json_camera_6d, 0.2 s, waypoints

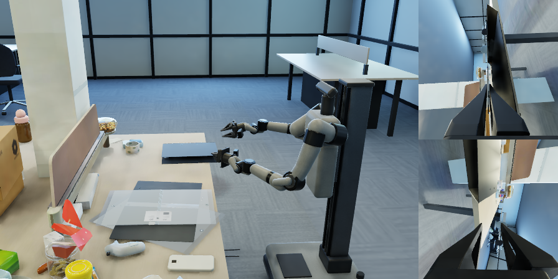R 84 -38 2326, -96 29 -5, -25 -89 -37, 36. L 22 80 2115, -74 -20 65, 0 96 30, 4. Base. Camera 834, 0 -94 -34
{"right": {"position": [0.084, -0.038, 2.326], "rotation": [0.153, 0.342, -0.927, -0.250, -0.894, -0.371], "gripper": 0.036}, "left": {"position": [0.022, 0.080, 2.115], "rotation": [0.676, -0.220, 0.703, 0.004, 0.955, 0.295], "gripper": 0.004}, "base": [0.000, 0.000, 0.000]}

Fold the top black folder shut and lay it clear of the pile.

{"right": {"position": [0.084, -0.038, 2.326], "rotation": [0.153, 0.342, -0.927, -0.249, -0.894, -0.371], "gripper": 0.036}, "left": {"position": [0.021, 0.079, 2.115], "rotation": [0.672, -0.231, 0.704, 0.041, 0.960, 0.276], "gripper": 0.015}, "base": [0.000, 0.000, 0.000]}
